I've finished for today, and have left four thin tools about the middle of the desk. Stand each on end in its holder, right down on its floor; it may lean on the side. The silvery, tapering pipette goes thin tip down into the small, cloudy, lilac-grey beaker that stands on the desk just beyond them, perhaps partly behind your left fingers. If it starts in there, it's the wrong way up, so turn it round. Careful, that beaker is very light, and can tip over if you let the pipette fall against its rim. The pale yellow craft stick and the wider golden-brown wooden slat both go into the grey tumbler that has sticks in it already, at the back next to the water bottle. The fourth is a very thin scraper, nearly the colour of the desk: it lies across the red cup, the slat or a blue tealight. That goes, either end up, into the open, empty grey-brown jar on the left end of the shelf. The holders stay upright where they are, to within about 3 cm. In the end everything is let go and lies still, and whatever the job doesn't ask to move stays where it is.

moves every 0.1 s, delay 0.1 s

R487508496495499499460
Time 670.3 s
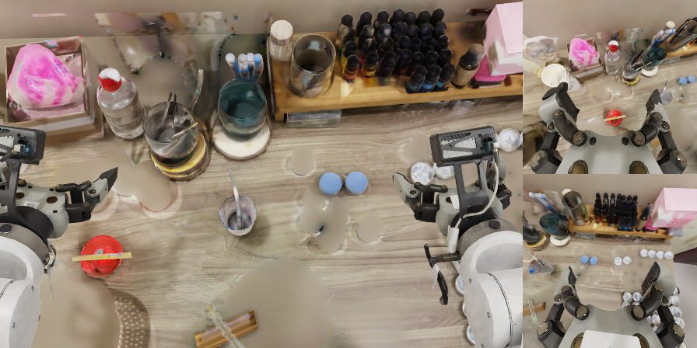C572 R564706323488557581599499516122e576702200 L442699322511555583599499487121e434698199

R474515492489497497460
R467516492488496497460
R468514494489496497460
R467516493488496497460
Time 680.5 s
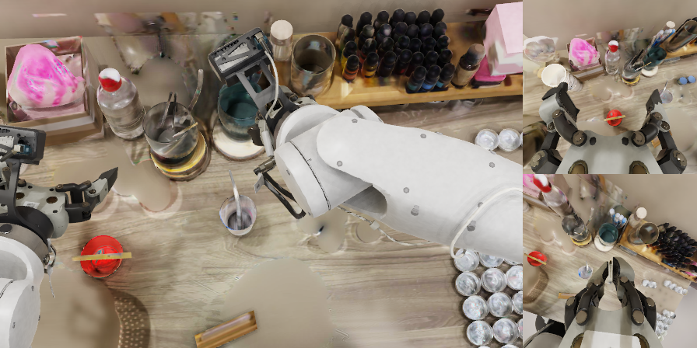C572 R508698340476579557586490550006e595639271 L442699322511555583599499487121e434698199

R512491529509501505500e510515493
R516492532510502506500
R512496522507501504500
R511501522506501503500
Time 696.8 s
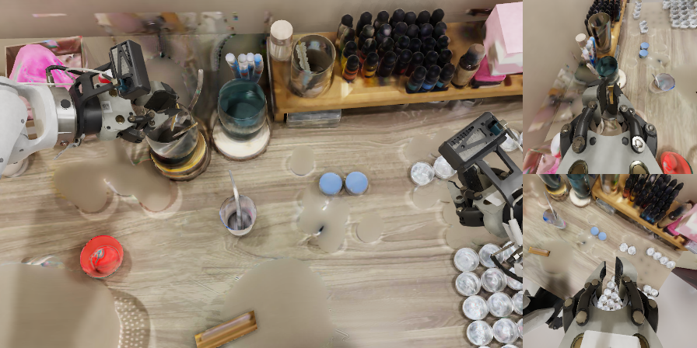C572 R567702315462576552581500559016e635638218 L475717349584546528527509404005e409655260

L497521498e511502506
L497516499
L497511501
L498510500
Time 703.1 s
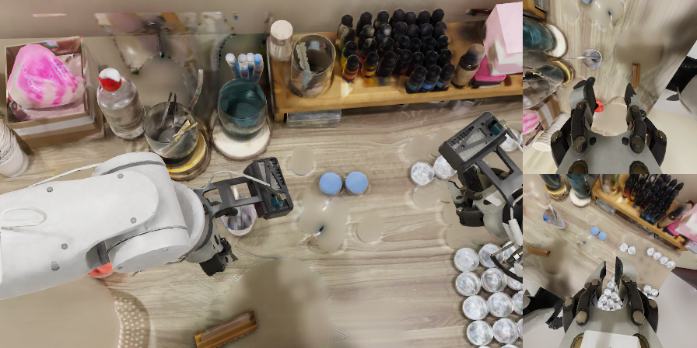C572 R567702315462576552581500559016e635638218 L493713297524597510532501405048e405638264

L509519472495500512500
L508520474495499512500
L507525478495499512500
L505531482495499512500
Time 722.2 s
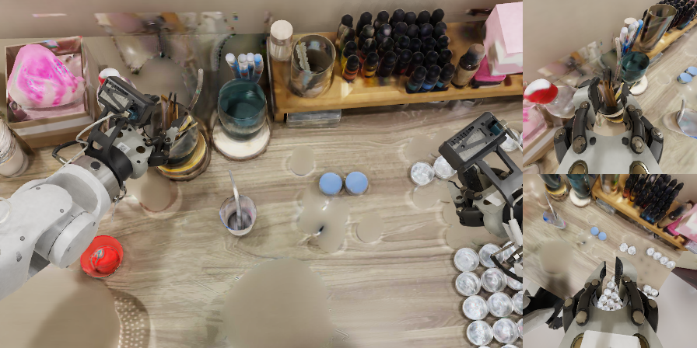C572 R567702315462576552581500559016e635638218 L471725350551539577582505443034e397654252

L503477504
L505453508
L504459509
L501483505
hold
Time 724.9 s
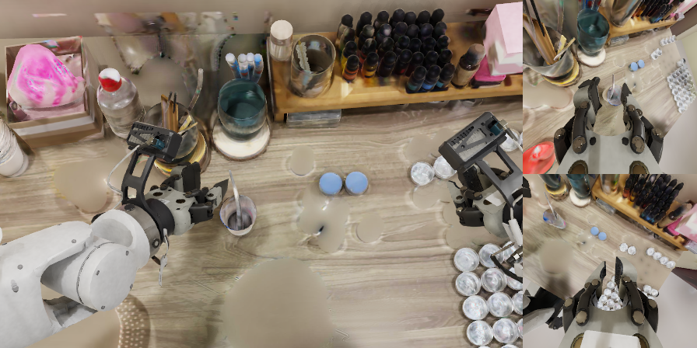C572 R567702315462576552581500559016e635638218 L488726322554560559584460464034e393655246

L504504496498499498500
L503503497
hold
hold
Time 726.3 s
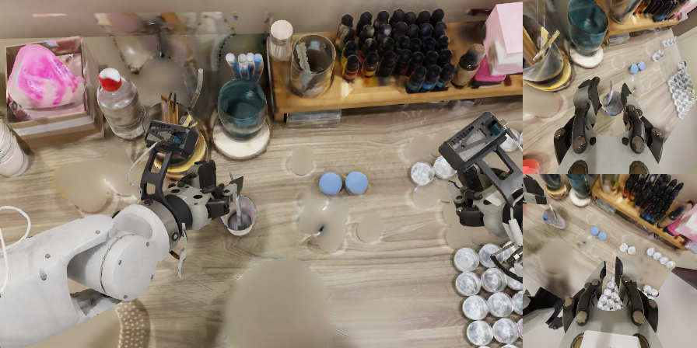C572 R567702315462576552581500559016e635638218 L493732326554560558584457466034e399660249

L504505503
L504504502
L502503501
hold
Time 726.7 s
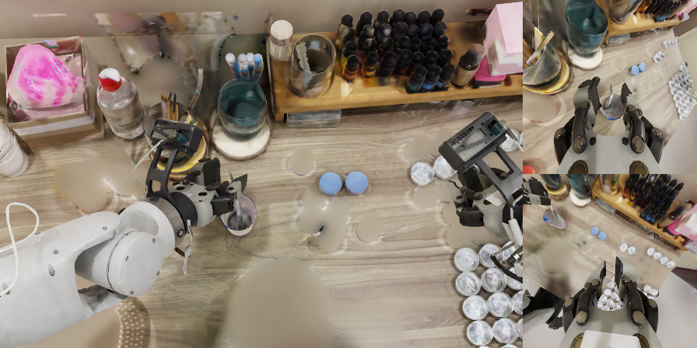C572 R567702315462576552581500559016e635638218 L495733327554560558584457467034e400661250

hold
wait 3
L500500499499500500494
L500500500499500500494
L500499500500500500488
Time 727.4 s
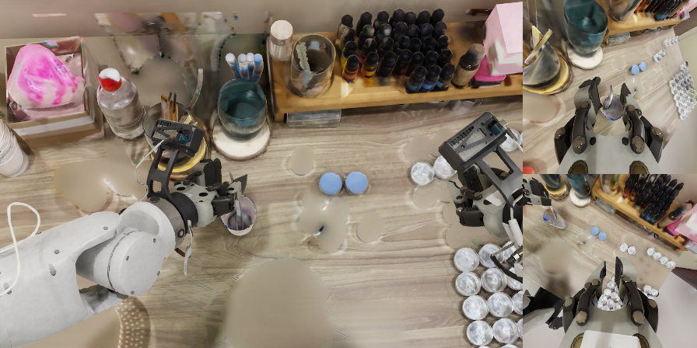C572 R567702315462576552581500559016e635638218 L495734327554561558584457466030e401661250

L500499501500500500488
L500499500500500500488
L500499500500500500489
L500499500500500500491
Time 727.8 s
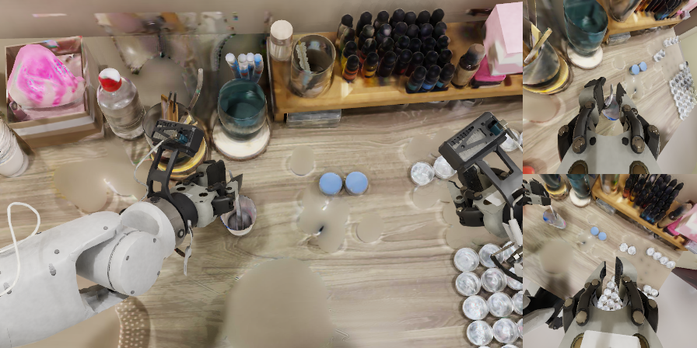C572 R567702315462576552581500559016e635638218 L495734327554561558584457466014e401661250

L500499500500500500493
L500499500500500500495
hold
hold
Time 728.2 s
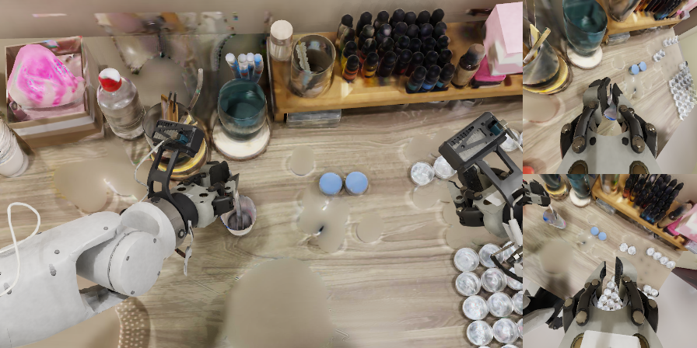C572 R567702315462576552581500559016e635638218 L495734326554561558584457466003e400661251

hold
L499500501500500500504
L500486502
L500471502
L501462504
L501462504
L501463504
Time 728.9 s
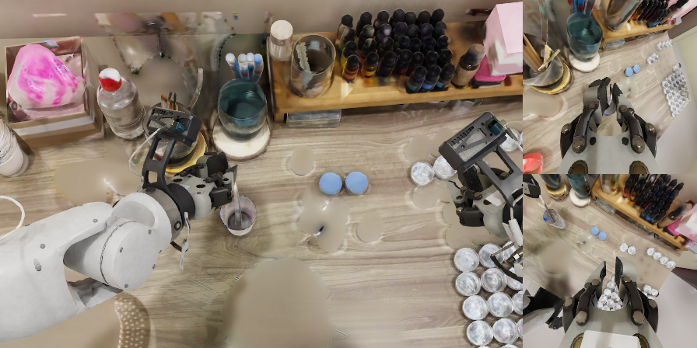C572 R567702315462576552581500559015e635638218 L495723327554562557584457467003e398657251

L502463504
L501477503e497498498
L501491502e499503497
hold
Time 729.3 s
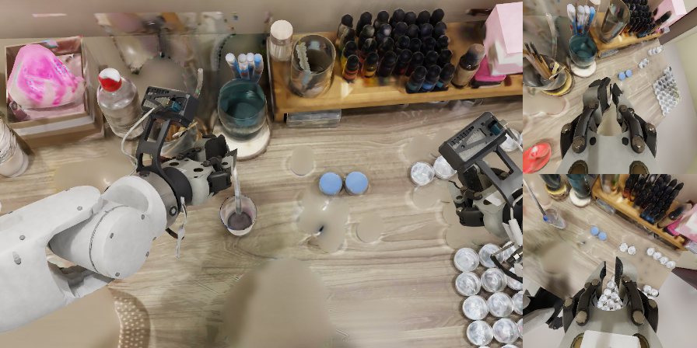C572 R567702315462576552581500559015e635638218 L495712328555561558584457466003e396653251

hold
hold
hold
R500500500500500500515 L500500498495497494500
R500500500500500500515 L500500496490494488500
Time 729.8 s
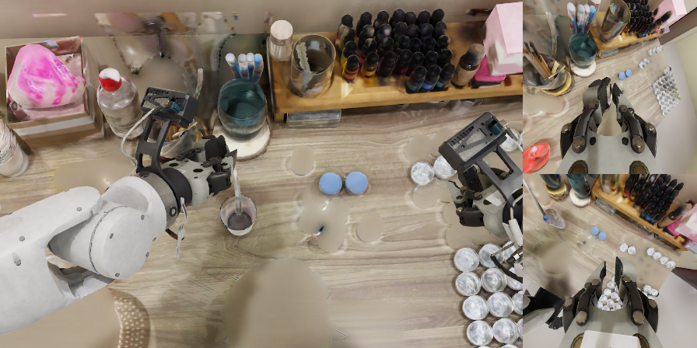C572 R567702315462576552581500559018e635638218 L495712328555561557583455468003e396654250

R500500500500500500510 L498500497488493486500
L498500498488492486500
L498499498489492486500
L499499497489493486500
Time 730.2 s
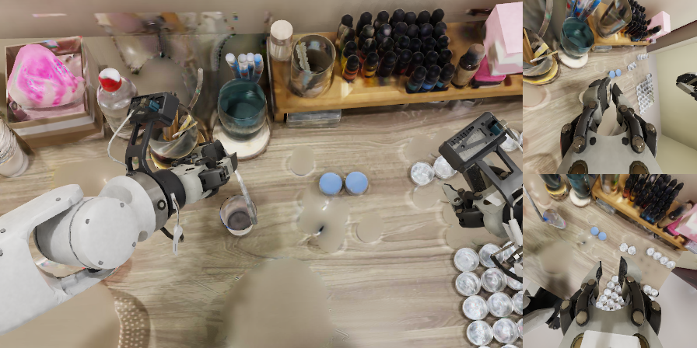C572 R567702315462576552581500559030e635638218 L496712326562558553574435485003e394657247

L498500498488492487500
L498499498488492486500
L498499497488493486500
L497501498488492486500
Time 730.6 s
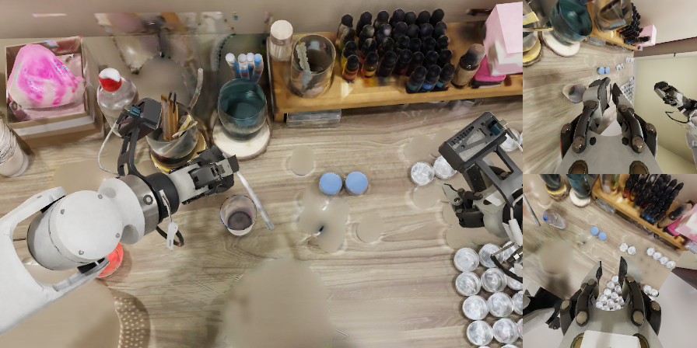C572 R567702315462576552581500559030e635638218 L496711324568553550559420505003e393661243

L498500498489492486500e500514487
L498500497488493486500e500514486
L499499496488493486500
L500499497488492486500
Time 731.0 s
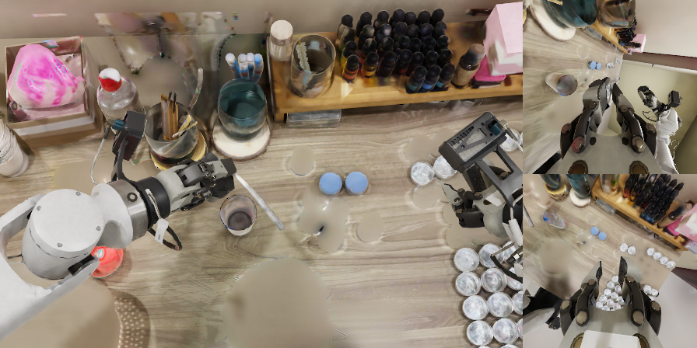C572 R567702315462576552581500559030e635638218 L495710323573547549540412525003e393665238

L500500497488492486500
L499500497489493486500
L499500497488493486500
L499500497488493486500
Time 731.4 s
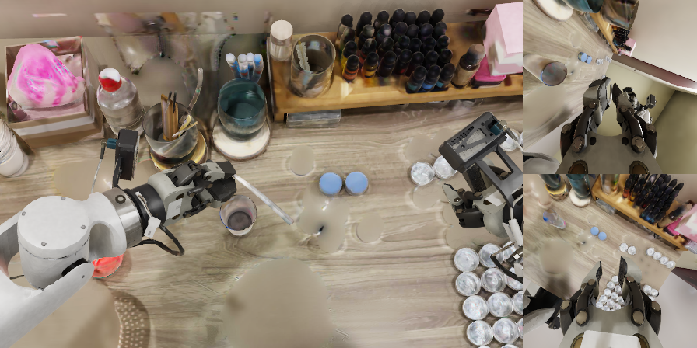C572 R567702315462576552581500559030e635638218 L495710322577540549518412543003e393668234

L500499497489492486500
L500500497488492486500
R489490499501501505500 L501499497489494487500
R477480498503502510500 L500499498491495489500
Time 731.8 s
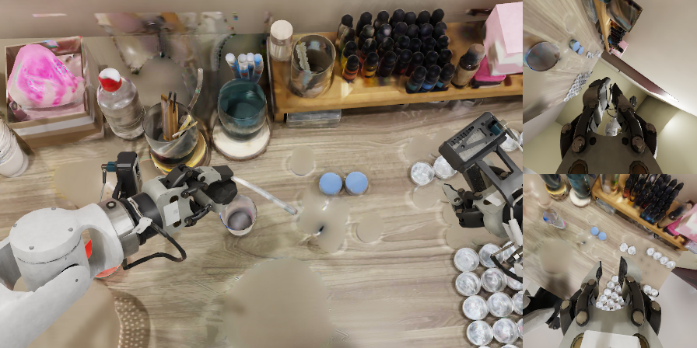C572 R566702315461576552581501559030e635638218 L495709320579532552495419558003e393672229

R475477499505502510500 L499500498492495491500e504510489
R475479498504502510500 L500500498492495490500e504511488
R472479497504502511500 L500499498492494489500
R473481497504502510500 L500500498492495491500
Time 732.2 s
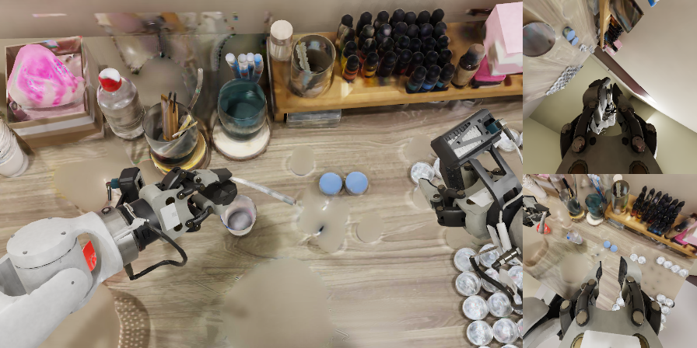C572 R556693314452566558582511556030e635637217 L495709319580526554479428567003e395675226

R471486496504502510500 L500500497492495491500
R466489496504502511500 L501498497492495490500
R466492494503501511500 L500499497492495491500
R465493494503501511500 L500499498492495490500
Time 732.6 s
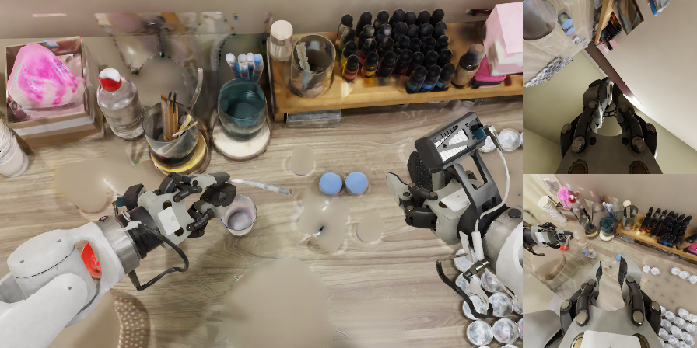C572 R544686313445554564582520553030e635638219 L495708318579522557465441572003e395677222

R464494495503502511500 L500499498492495489500
R465495494503501511500 L500500498492495491500
R464498493503501511500 L500500498492495491500
R464500494503501511500 L501498498492495490500
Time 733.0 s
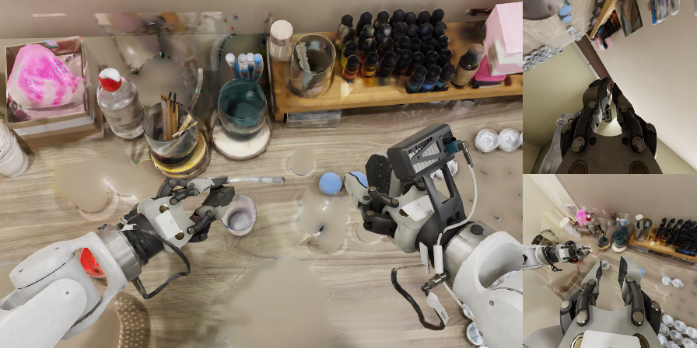C572 R531683312440541569580530552030e633642225 L494708318578518560452455575003e396679219

R465501493502500510500 L500499498493495491500
R478502495501500506500e492519510 L500499499496497495500
R482504496501500505500e493519507 L501500499496498496500
R483504498501501506500 L500499499496498495500
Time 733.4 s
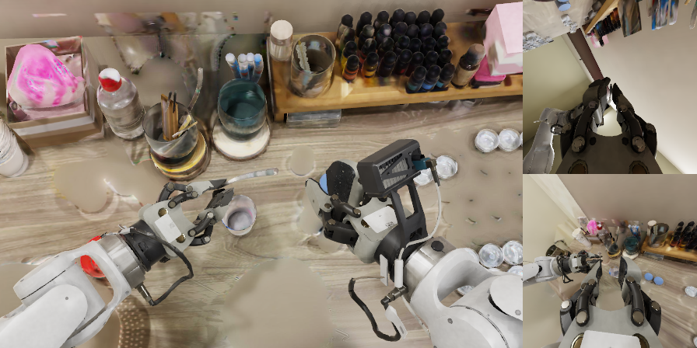C572 R520683311437531571577537552030e630649231 L494708317576515563444467576003e398681216

R483505497501501505500 L500499499497498495500
R486504497501501504500 L500499500497498496500e505506493
R488503497500500504500 L501500500497498497500e505505494
R491502499 L500500500498498497500
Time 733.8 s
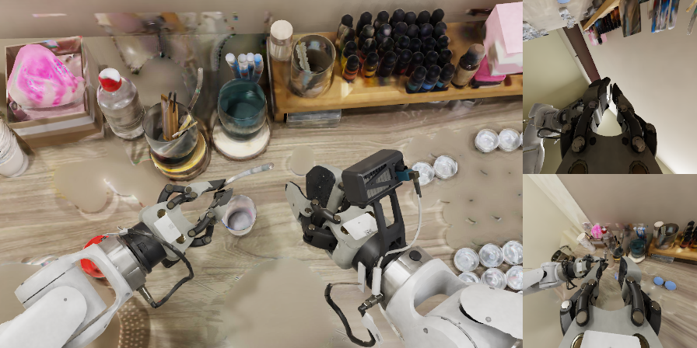C572 R514684310436525573575541551030e627654234 L494708317576513564440473576003e399682215

R492502499501500502500 L500499499498499497500
R492502499501501503500 L500499500498499498500
R492503498 L501499500498499498500
R493503499500500502500 L501499500498499498500
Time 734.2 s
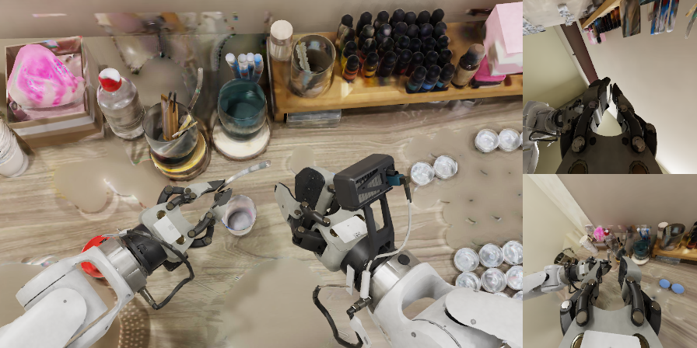C572 R511684310436522574574543551030e625657235 L494707316575513565439477576003e399683214

R496501499
R498502499
hold
hold
